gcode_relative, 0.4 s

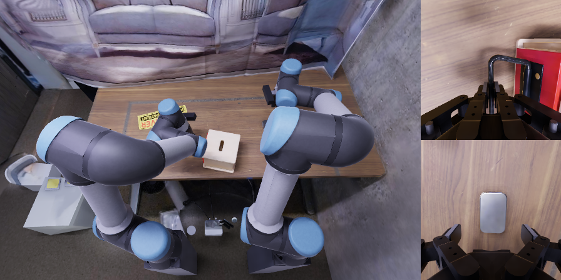R 573 -269 120, -1 0 -100, 99 12 -1, 85. L 444 135 54, -7 -26 -96, -23 -94 27, 8. Camera -124 39 1057, 51 1 -86, -2 -100 -3

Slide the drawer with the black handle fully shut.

T1 G91 G1 X0.0 Y0.0 Z0.0 A0.0 B0.0 C0.0 S85.0
T2 G91 G1 X-1.3 Y-5.1 Z0.0 A0.0 B0.0 C0.0 S0.0
